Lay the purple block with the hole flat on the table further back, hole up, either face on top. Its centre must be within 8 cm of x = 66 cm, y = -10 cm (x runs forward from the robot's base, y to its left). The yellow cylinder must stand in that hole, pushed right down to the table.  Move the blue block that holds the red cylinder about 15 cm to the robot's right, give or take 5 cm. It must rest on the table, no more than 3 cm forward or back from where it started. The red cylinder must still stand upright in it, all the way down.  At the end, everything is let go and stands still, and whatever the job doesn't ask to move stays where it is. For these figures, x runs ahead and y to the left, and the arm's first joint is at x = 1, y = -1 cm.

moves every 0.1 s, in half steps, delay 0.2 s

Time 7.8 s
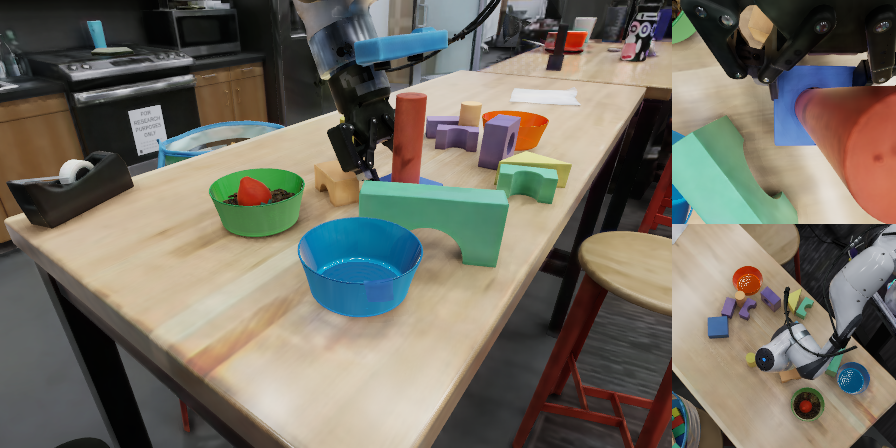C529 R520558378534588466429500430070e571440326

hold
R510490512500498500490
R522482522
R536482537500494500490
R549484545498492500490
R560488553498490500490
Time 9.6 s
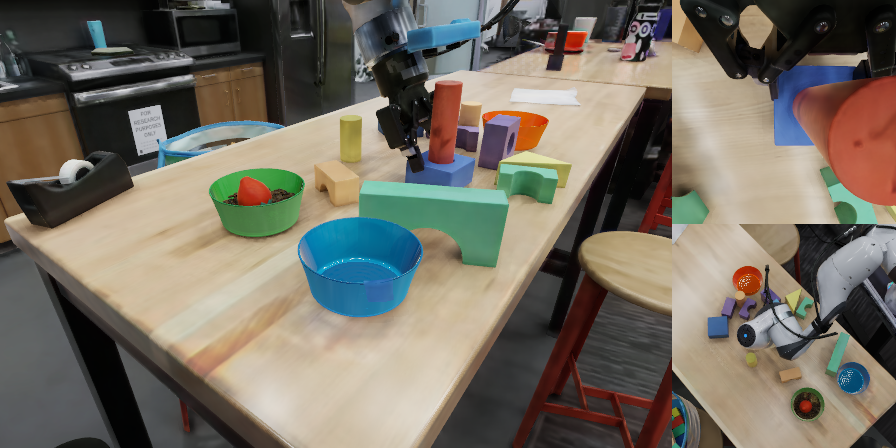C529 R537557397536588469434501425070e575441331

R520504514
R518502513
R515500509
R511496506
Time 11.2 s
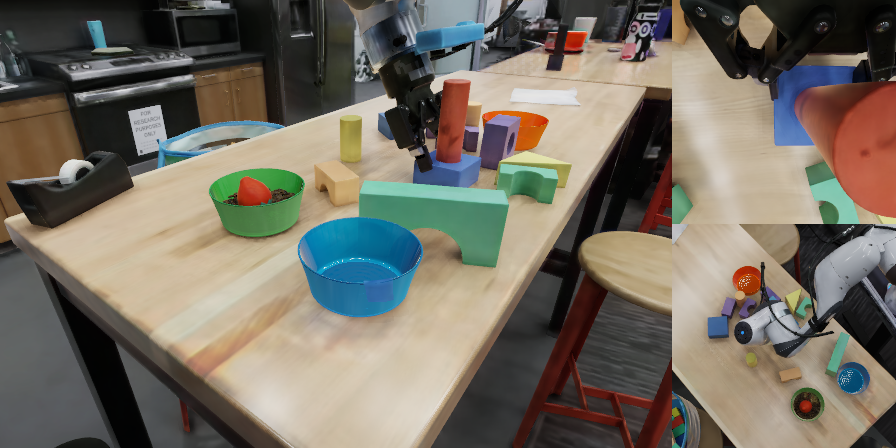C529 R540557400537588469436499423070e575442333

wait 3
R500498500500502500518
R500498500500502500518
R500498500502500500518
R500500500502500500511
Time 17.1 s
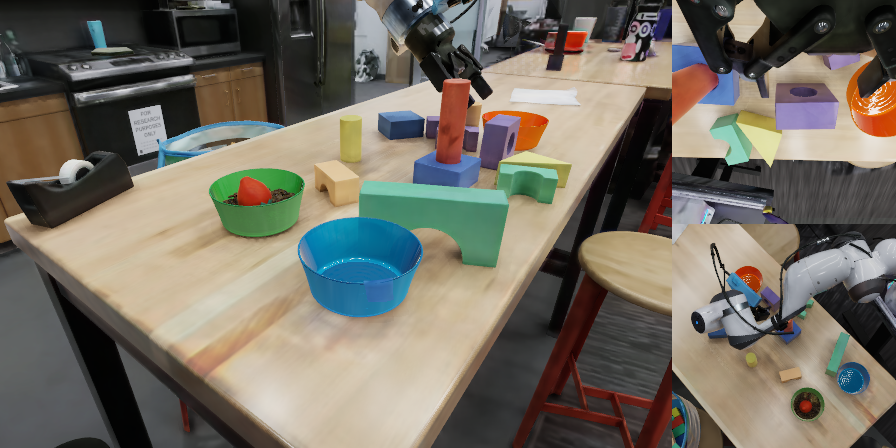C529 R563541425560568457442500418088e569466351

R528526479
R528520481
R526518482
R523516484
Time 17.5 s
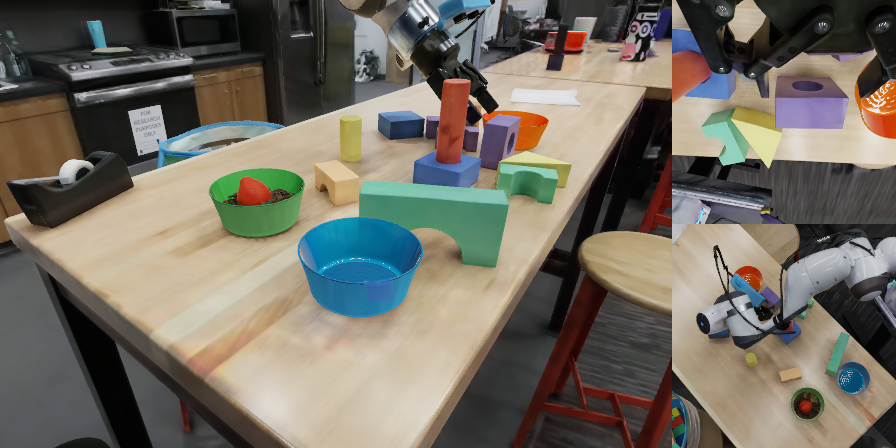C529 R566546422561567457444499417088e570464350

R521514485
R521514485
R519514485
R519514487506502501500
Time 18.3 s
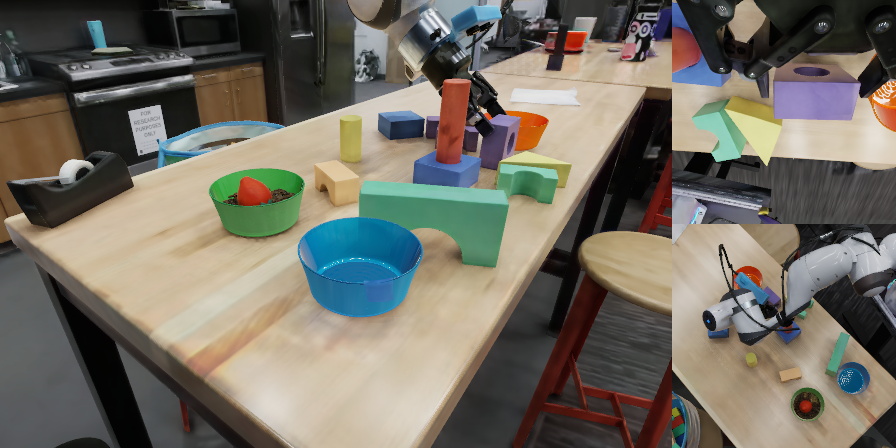C529 R570550419561567457444497417088e572460349

R507502497508502501500
R507502497508502501500
R507500495
R505500497
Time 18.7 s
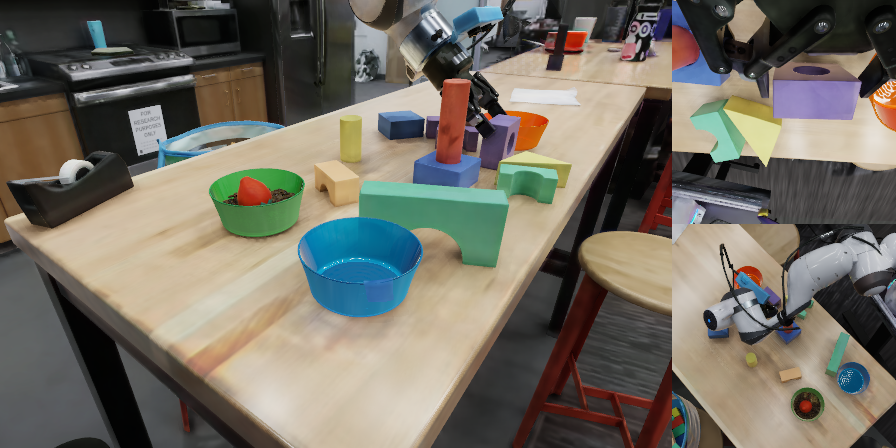C529 R570550419561567458444498417088e573459348

hold
hold
hold
hold
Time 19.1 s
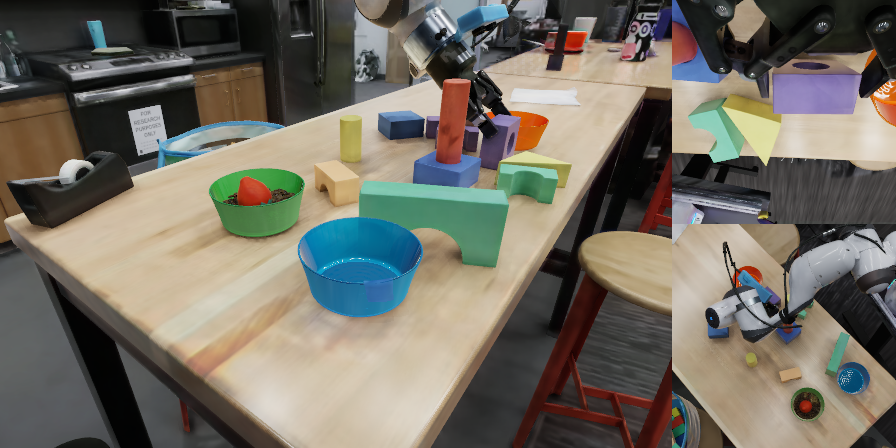C529 R571550419560568459444500417088e573457347

hold
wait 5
R498500502498500500460
R498500502498500500460
R498500502498500500460
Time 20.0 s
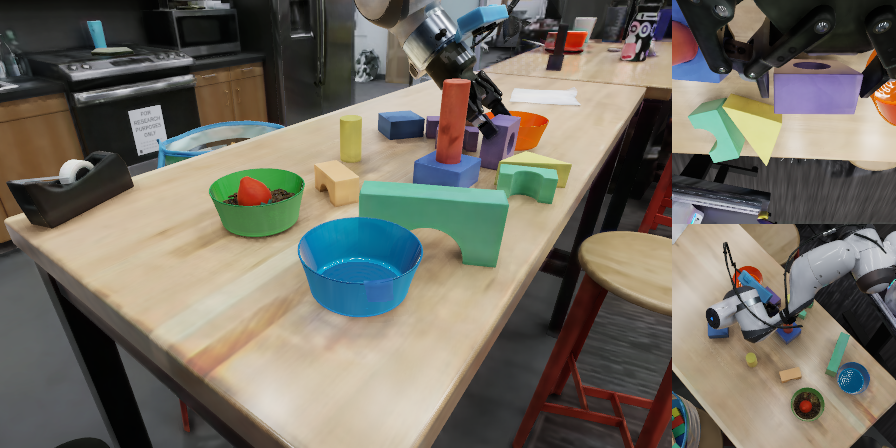C529 R571550419560568459444500417086e573457347

R500500502500500498460
R500500502498500498460
R500500502498500498460
R500500502498500500460
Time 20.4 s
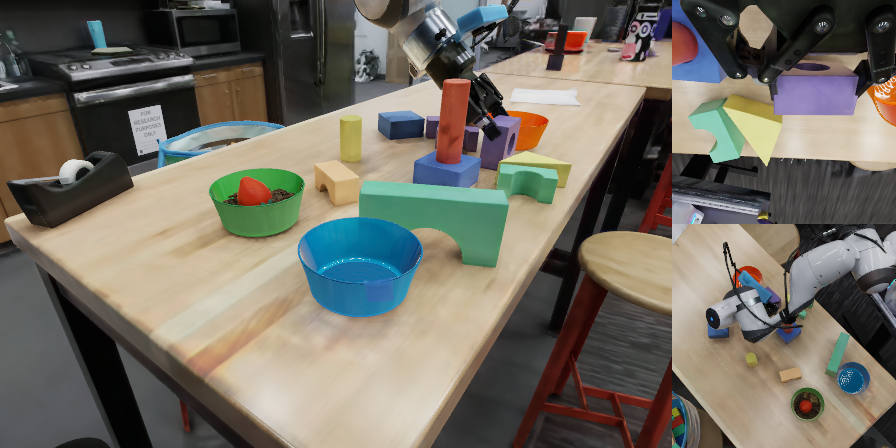C529 R571550419560568459444500417071e573457347

hold
hold
hold
hold
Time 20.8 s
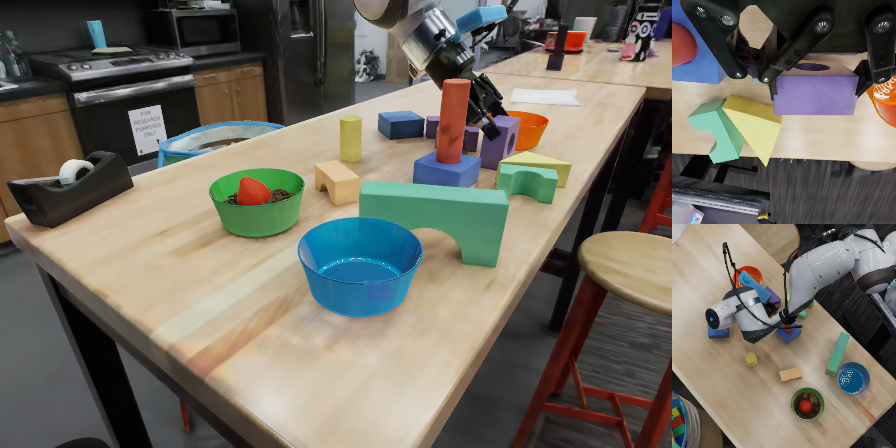C529 R571550419561568459444500417071e573457347

R498476500
R496450501
R485420503506496511490
R475400506513492521490
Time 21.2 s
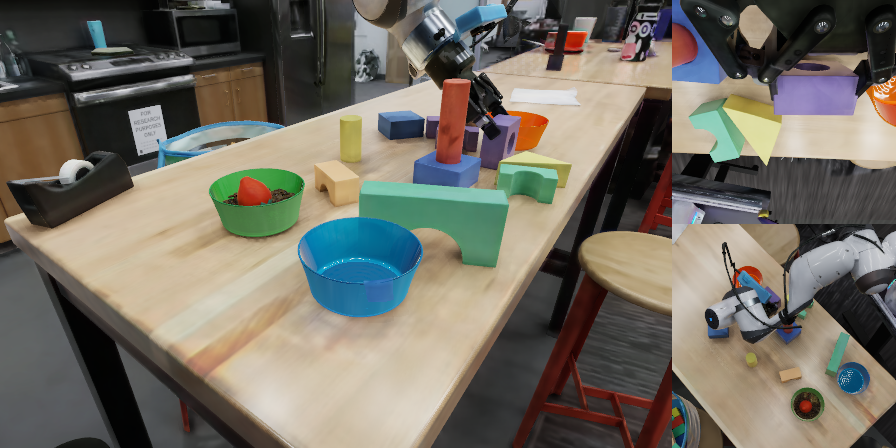C529 R571549419561568458443500418071e573457347

R467400504519486532490
R462410499523484541490
R460438495524482547490
R464460485524482549490
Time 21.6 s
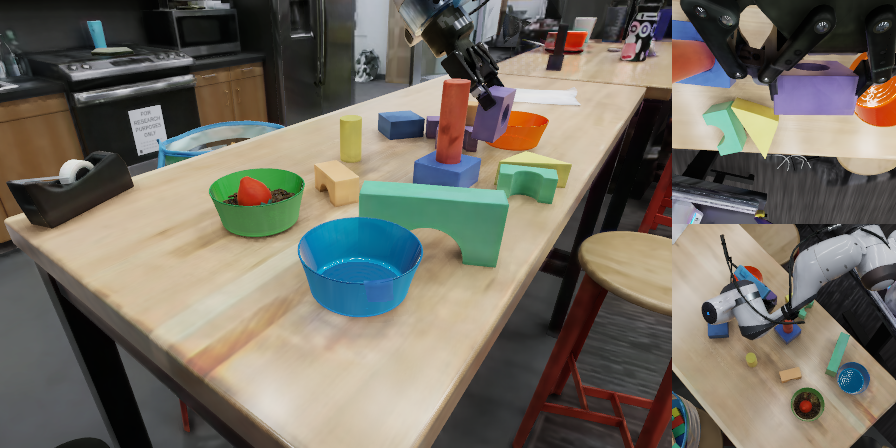C529 R567537423557575465446502416071e575452343

R467478482521482551490
R467486478521482551490
R468492476521482553490
R466494476519482552490
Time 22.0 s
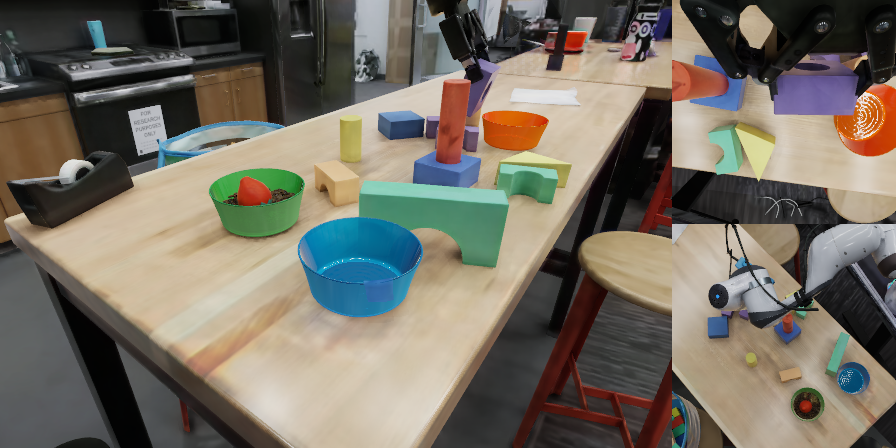C529 R560529426542589480454502411071e581441335

R466496476519484552490
R465498478519484552490
R465502480519484552490
R467504480519482552490
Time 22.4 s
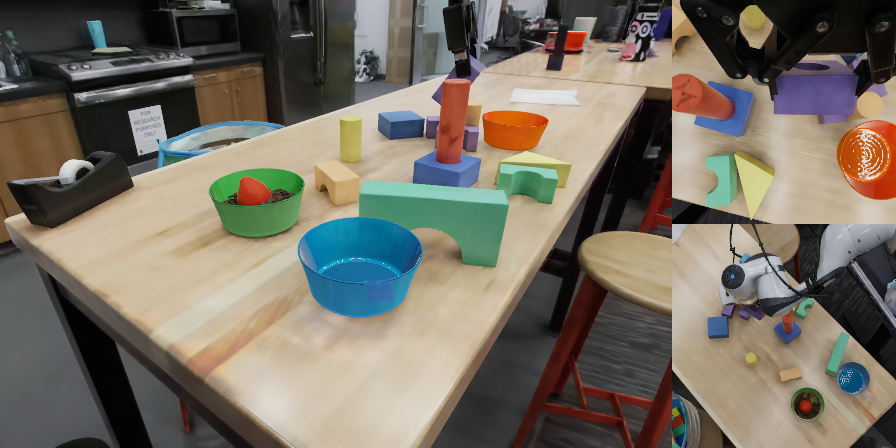C529 R554528428520598492461500408071e587434326

R467508480519482554490
R469508482519484554490
R468512484517484552490
R470514487517486552490
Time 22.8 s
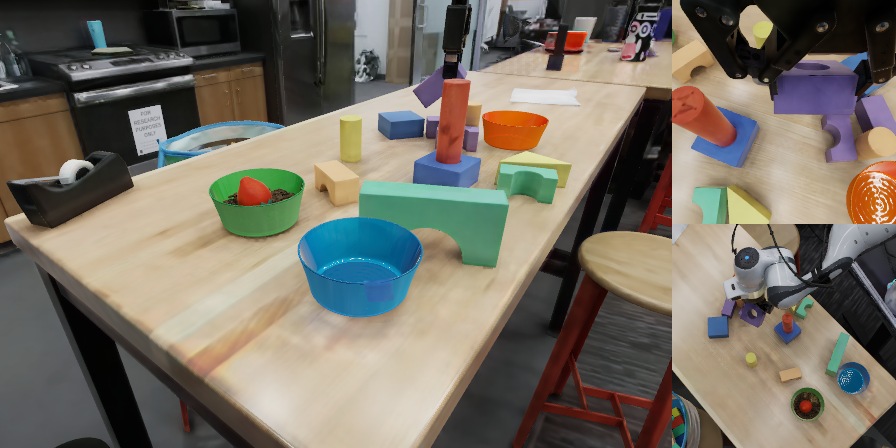C529 R548529428499600499468499405071e591431321

R468520488517486552490
R469524490518486550490
R470534495518488550490
R470544499516488549490
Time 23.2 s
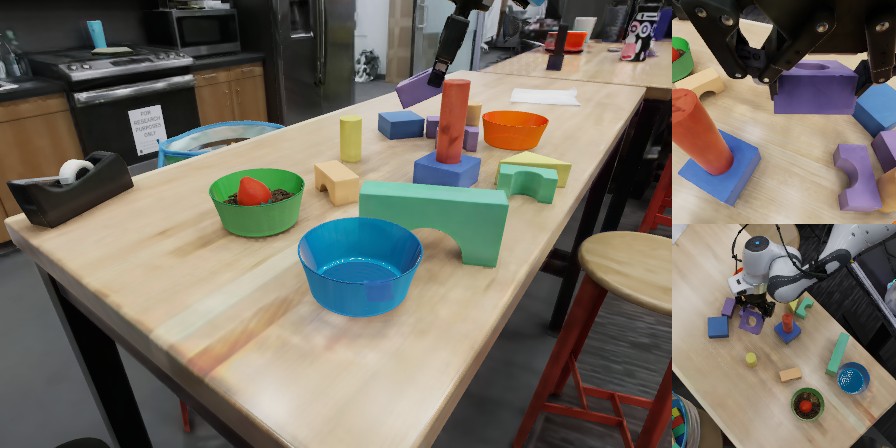C529 R539533429469595504479497402071e593430319

R473564505513490541490
R476578510512494533490
R482576511510498524490
R490572510508500514490
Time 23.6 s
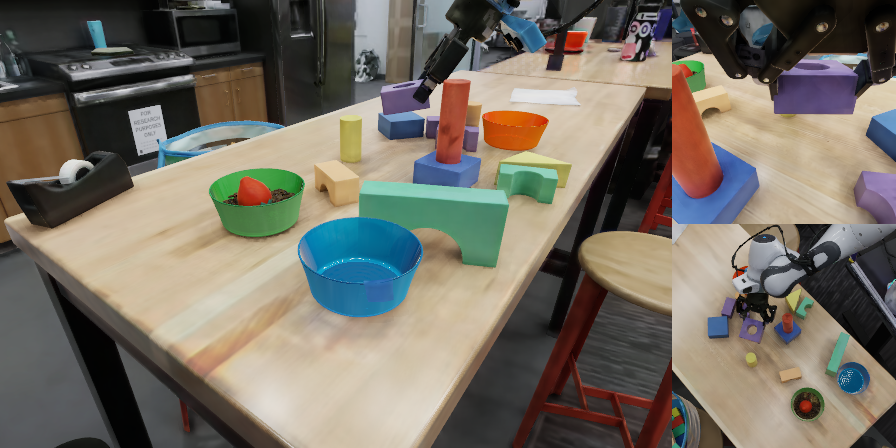C529 R533538428447585505487497401071e593430322

R498560510507502507490
R502546513508504503490
R503536515508506501490
R508524514506506501490
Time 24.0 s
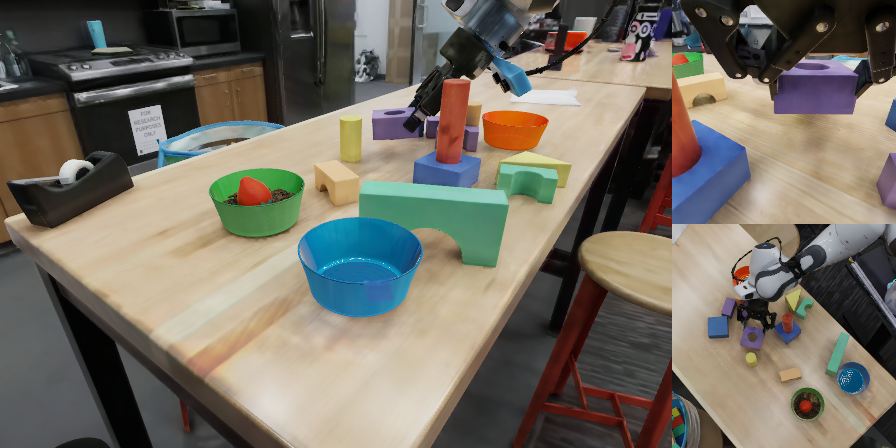C529 R529550428439579504491497400071e592435329

R510522512506506501490
R514520513506506501490
R514522513506506501490
R514522511506506499490
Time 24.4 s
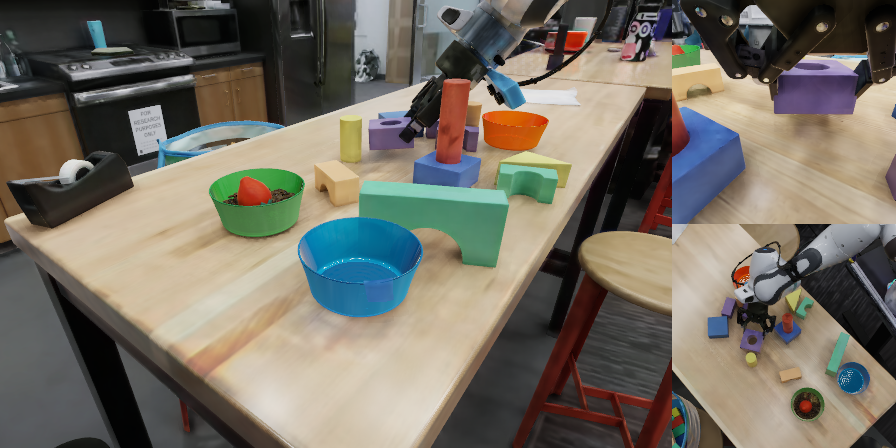C529 R528554428438579504491497400071e591436332

R514524511506506499490
R514520511506506499490
R514514511504508501490
R514508511504508501490
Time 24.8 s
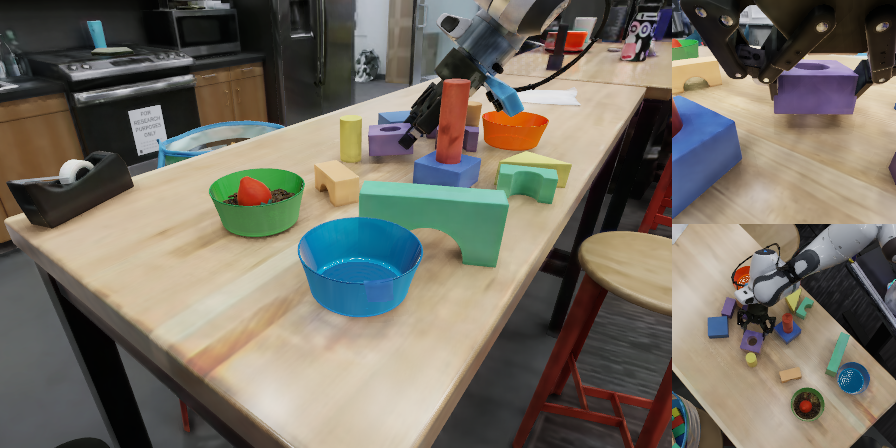C529 R528557428438579504491498400071e590437333

R516504511506506499490
R517504509506506499490
R515504509506506499490
R513504504504506499490
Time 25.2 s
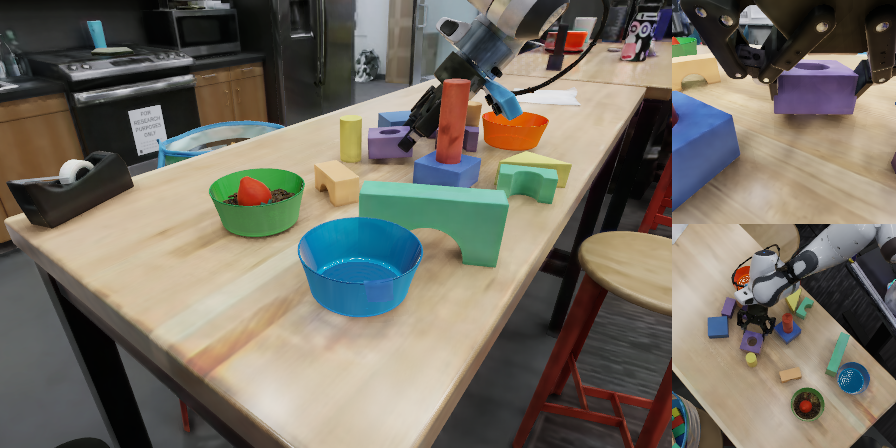C529 R528558429438578504490498400071e590438334

R511504498
R509504494
R505502493
R503498492
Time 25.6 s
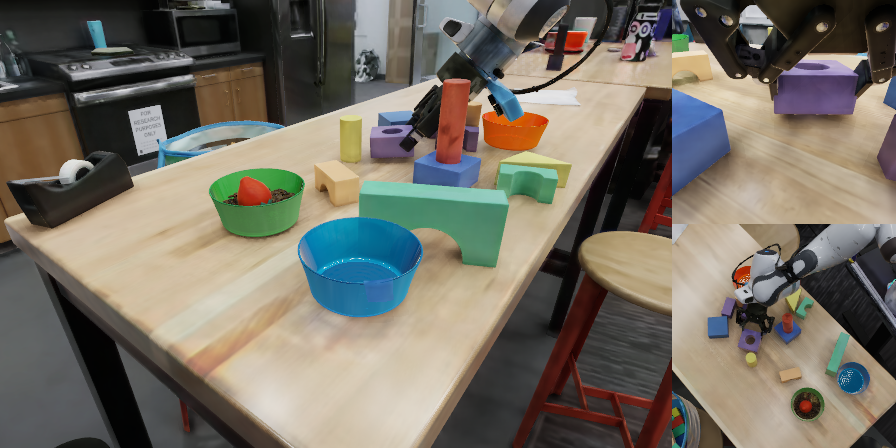C529 R529558431438578508488500401071e590438334

R501496496
R501494496
R501494496
R501494496
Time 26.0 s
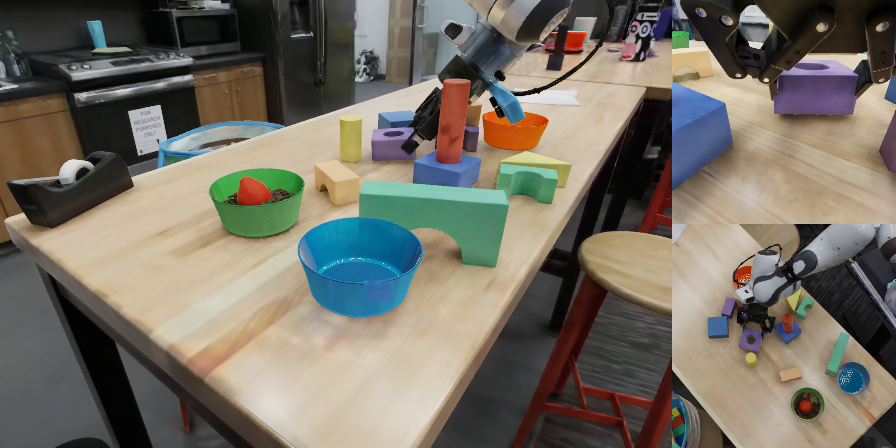C529 R529559430439579508488500401071e590438334

R501494496
R500494498
hold
hold
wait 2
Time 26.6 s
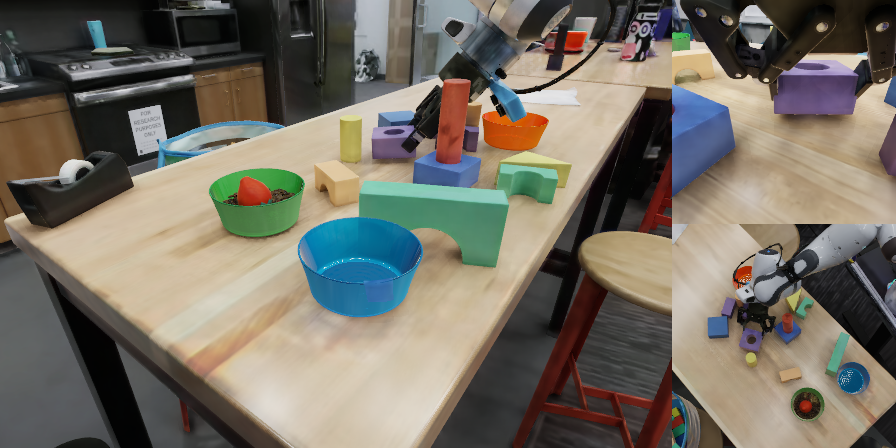C529 R529558430439579508488500401071e590437333

hold
R498502500498500500518
R498502500498500500518
R498502500498500500518
R498502500498500500511
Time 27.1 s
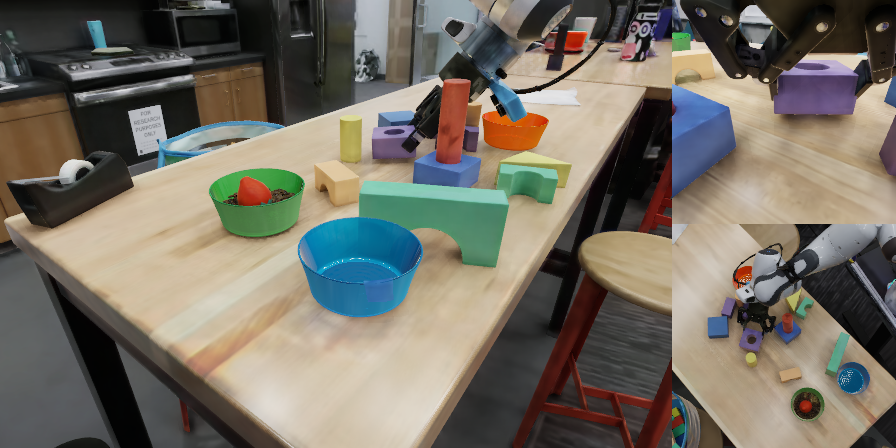C529 R530558430439579508488500401074e590437333

hold
hold
hold
hold
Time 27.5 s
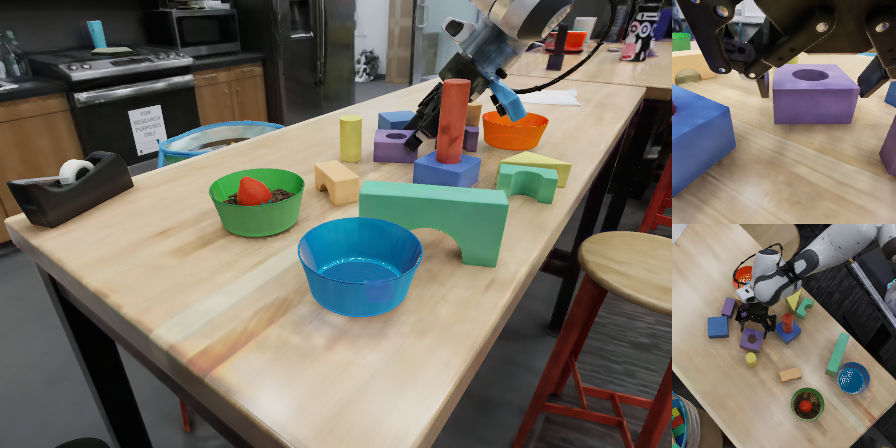C529 R530558430439579508488500401088e590437333

hold
hold
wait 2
R510484502
R518466501
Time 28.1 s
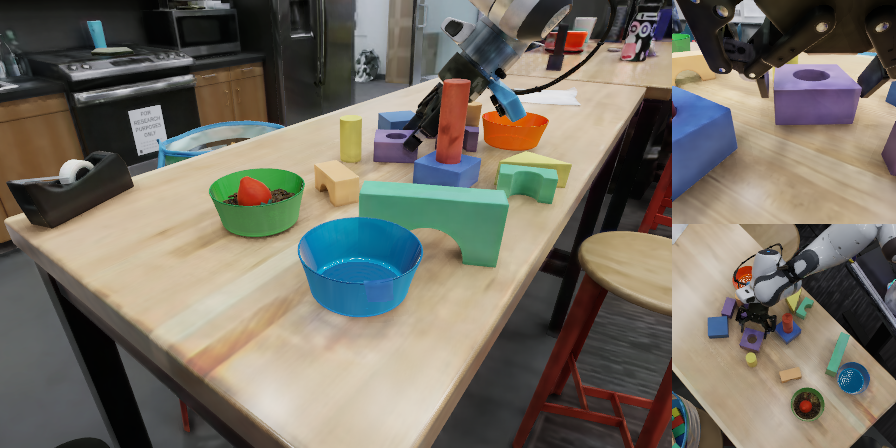C529 R529558430439579508487500401088e590437333

R514434499501498496500
R511408498499500492500
R489402494500500480500
R465406490498500467500
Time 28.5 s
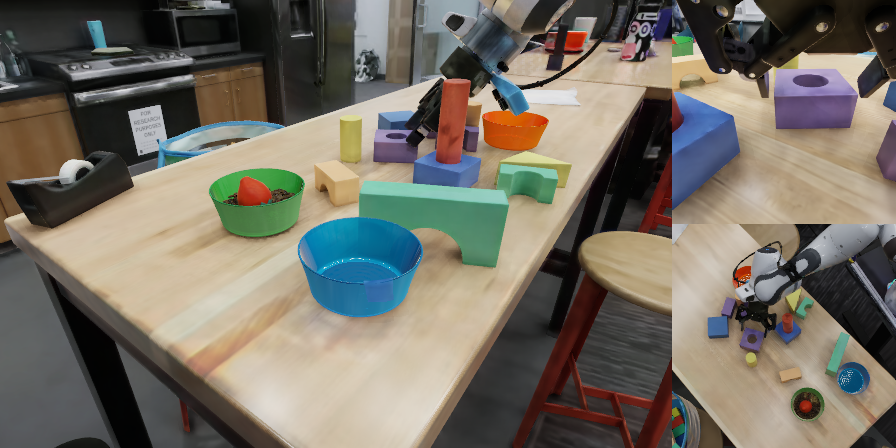C529 R530555429440580507488499401088e591436331

R446424486497500459500
R435440488496502457500
R436456493496502457500
R441466500496502457500
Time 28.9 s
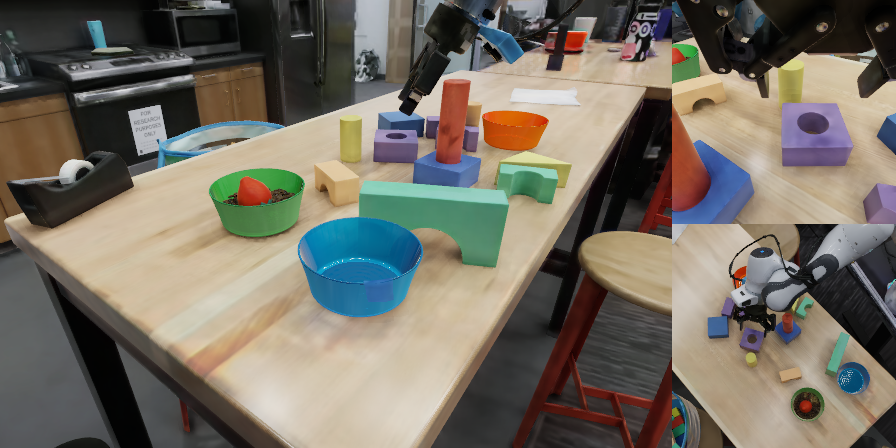C529 R525542428455589505489500401088e590432324

R462478507497502469500
R463488516497502471500
R466496518497502473500
R464498518497502473500
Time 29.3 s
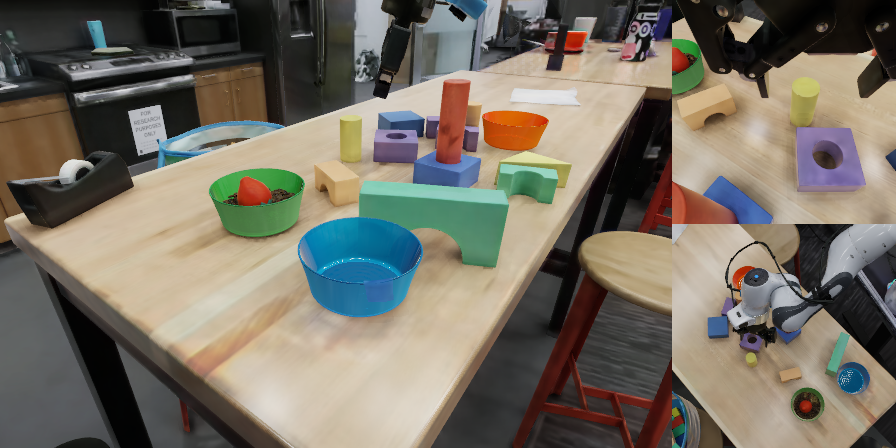C529 R517536424474597503489500401088e586433323

R466500518497502481500
R469504517497500483500
R473506515497500485500
R475508516499500486500
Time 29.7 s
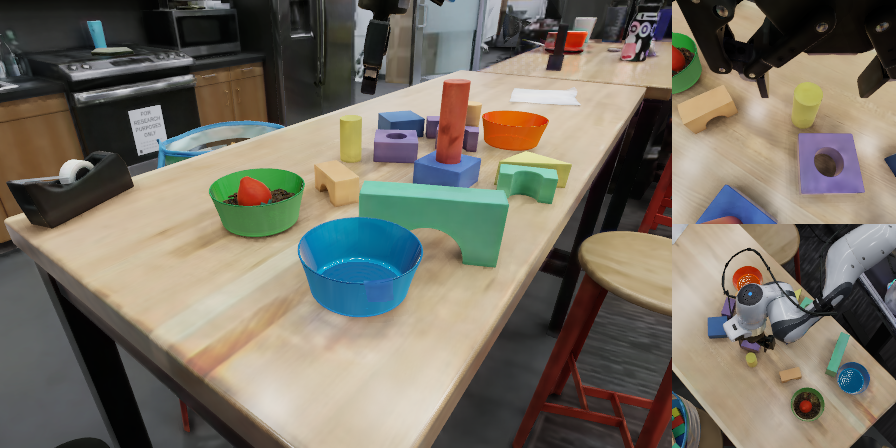C529 R513535424486599502488500401088e582435325

R473508515499500486500
R473508514499500486500
R471508513499500486500
R473508514498498487500
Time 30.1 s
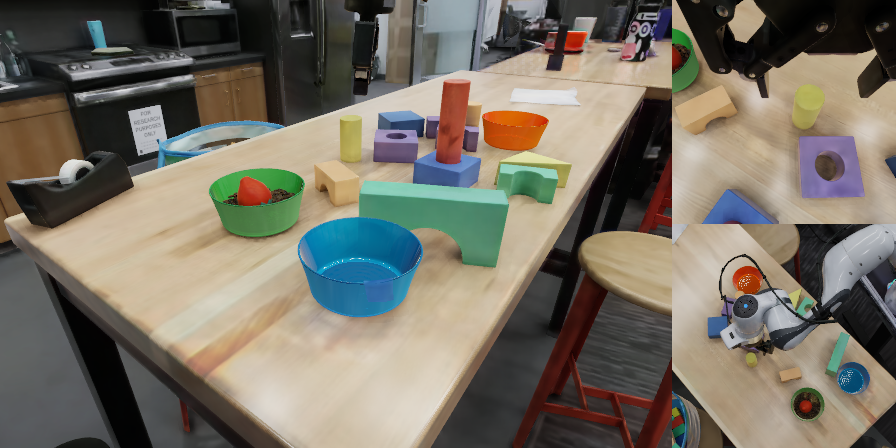C529 R510535424494600501487500401088e578438327

R479506513499498494500
R485506514
R492504513
R494502511
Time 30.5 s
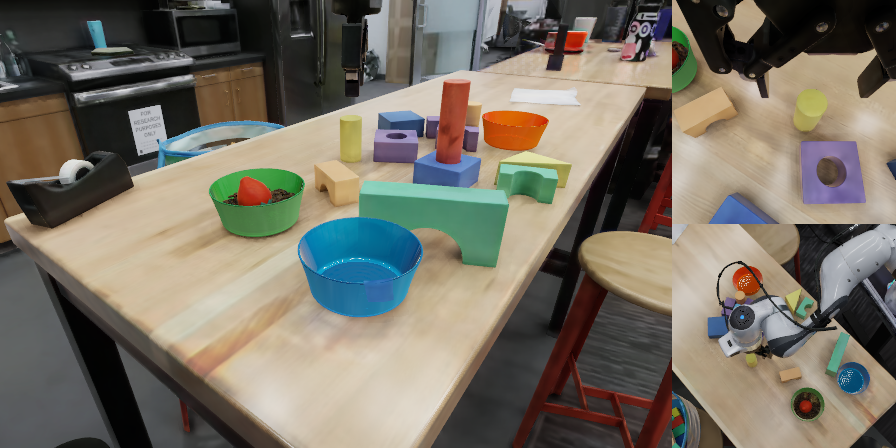C529 R507536424499600500488500401088e575440329

R492502509
R493502507
R493504505
R495502503
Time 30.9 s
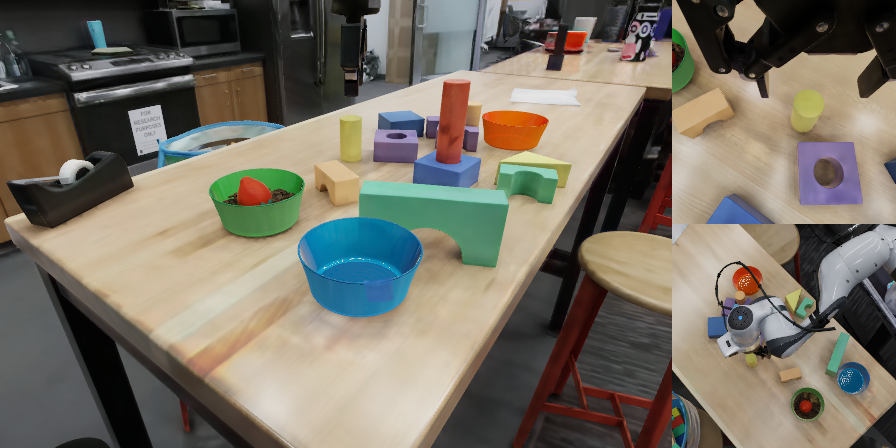C529 R507536425500600500487500401088e575441330

hold
hold
hold
hold
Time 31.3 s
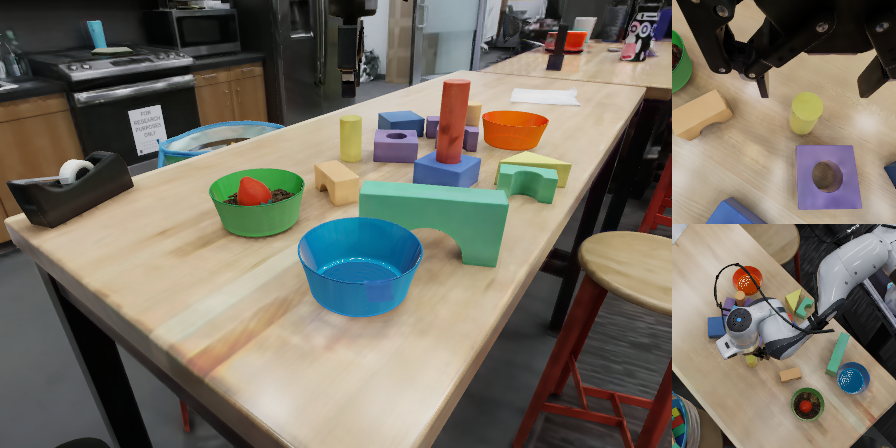C529 R506537426500600500488500401088e574442331

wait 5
R500524498
R500542498
R500556500
R498550502
R495546503
R495538503
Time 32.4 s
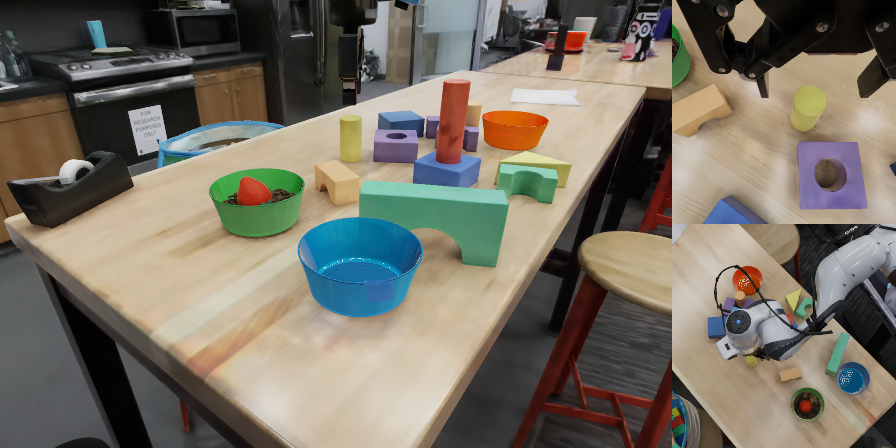C529 R507541426501600499488499401088e573443332

R497534504
R498532502
R498530502
R498528502
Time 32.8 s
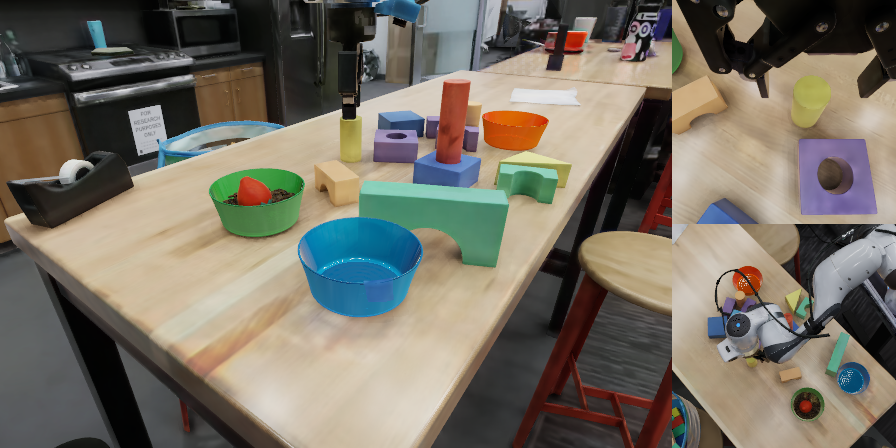C529 R507546426501600498488498401088e572444333

R498526502
R498526502
R498522502
R498516502
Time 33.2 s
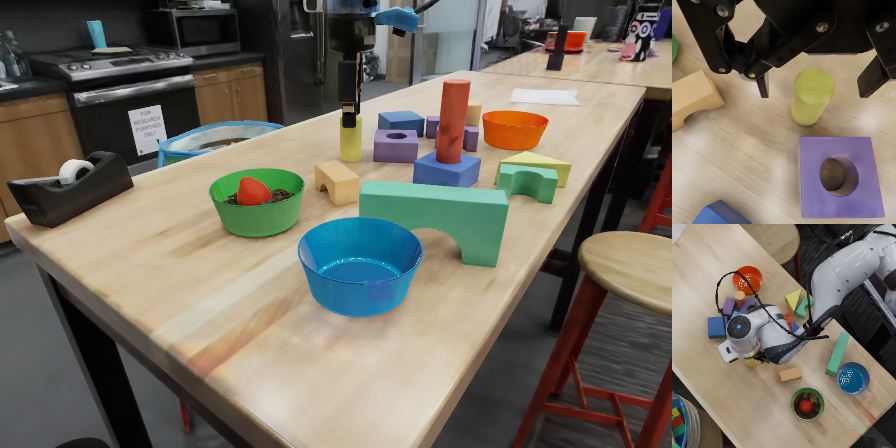C529 R507549426501600498488498401088e572445334

R498512502
R498508502
R498508502
R498506500
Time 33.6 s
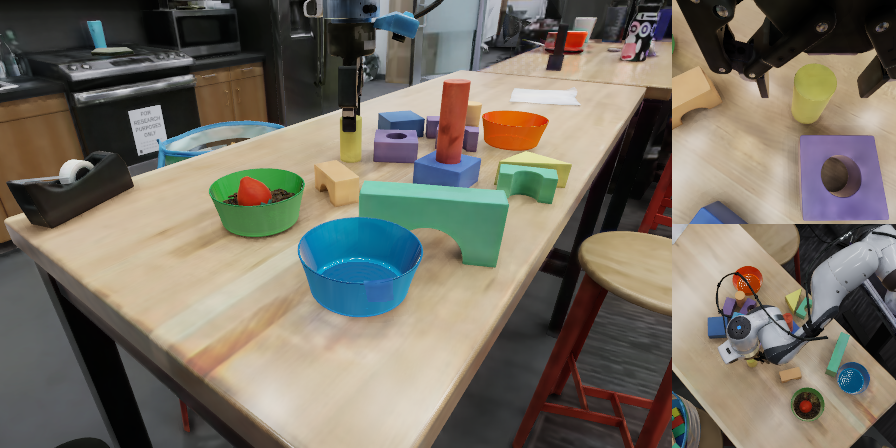C529 R506551426501600499488499401088e571446334

R498504498
hold
R501498496
R501496496
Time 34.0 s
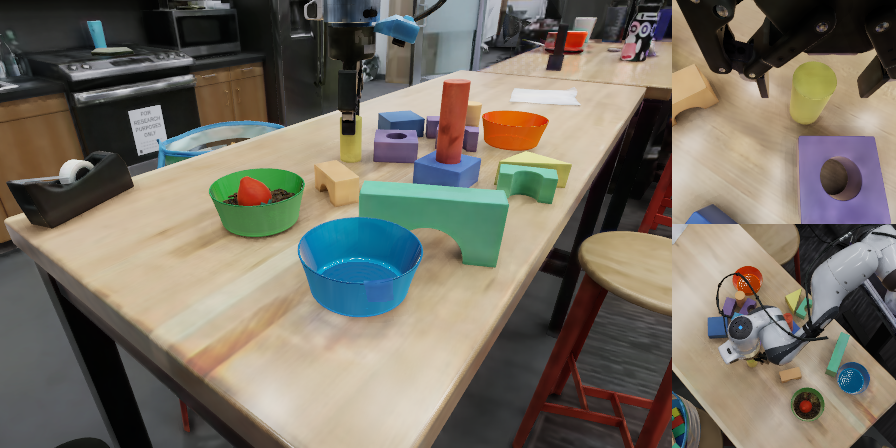C529 R506552426500600500488500401088e571445334

R501494496
R501494496
R501494496
R501496496
R501498496
hold
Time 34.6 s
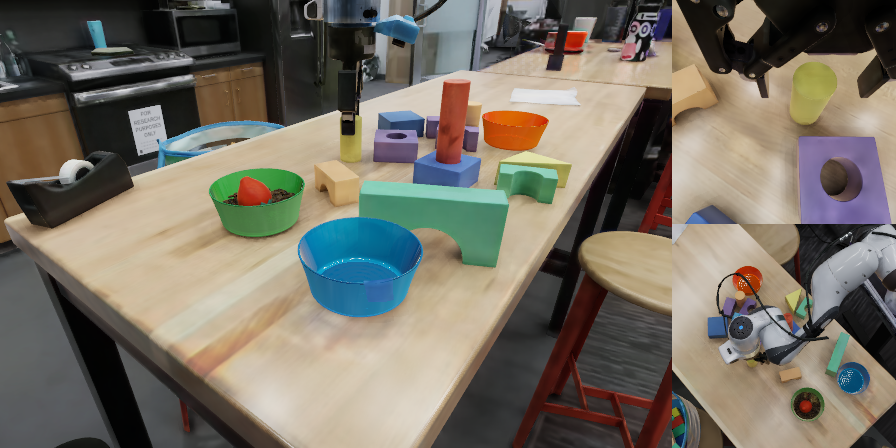C529 R506552426500600500488500401088e571445334

hold
hold
hold
hold
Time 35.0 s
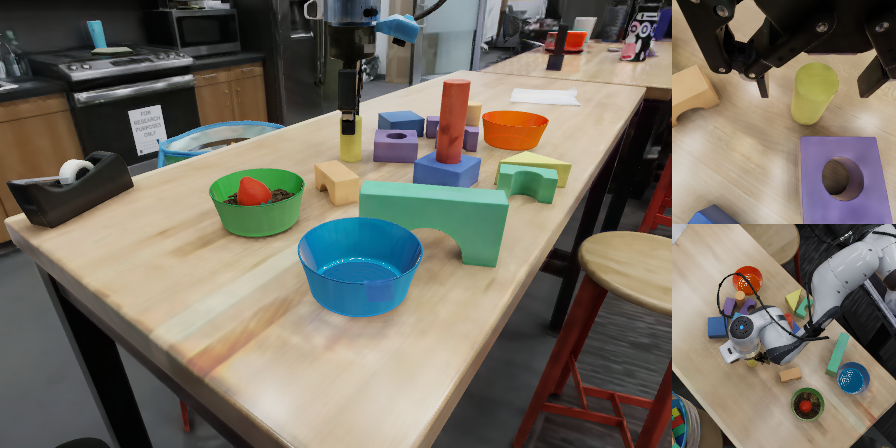C529 R506551426500600500488500401088e572445334

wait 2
R500500500500500500460
R500500500500500500460
R500500500500500500460
R500500500500500500460
R500500500500500500460
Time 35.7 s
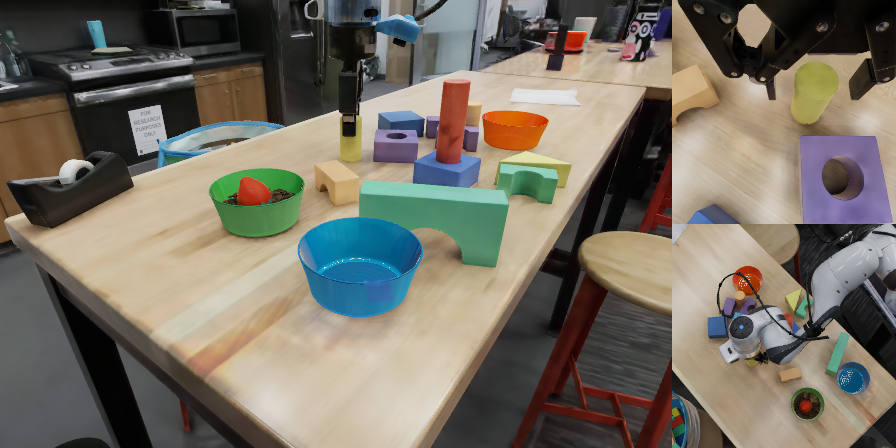C529 R506551426500600500488500401075e572445334

R500500500500500500460
R500500500500500500460
R500500500500500500461
R500500500500500500468
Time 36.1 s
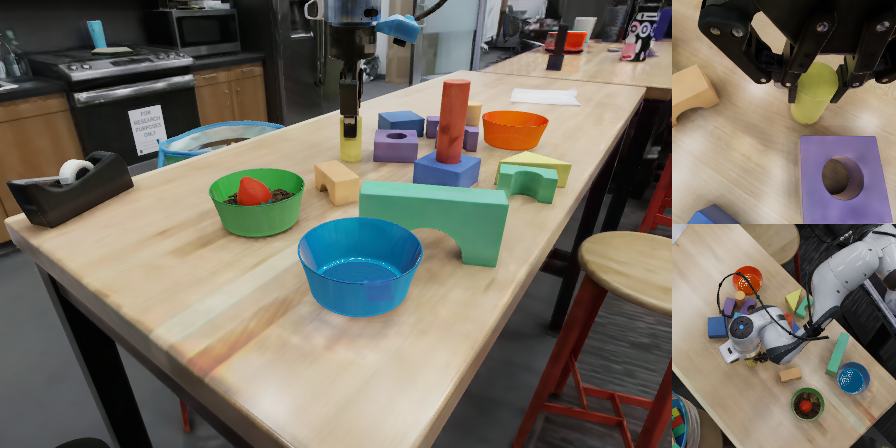C529 R506551426500600500488500401038e572445334

R500500500500500500468
R500500500500500500468
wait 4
R500480500
R498460500
R506430501502500500490
R514408500504500501490
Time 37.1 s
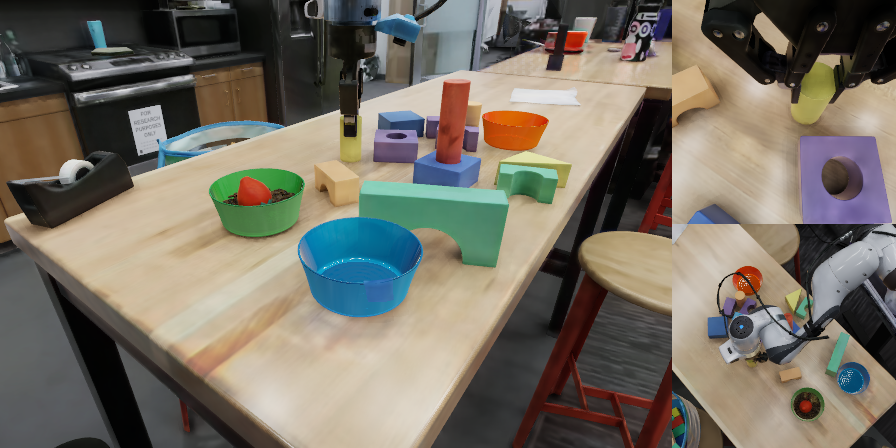C529 R506551426500600500488500401032e572445334

R536414502515500507490
R558430504526498513490
R577462501536498516490
R586486495538500517490
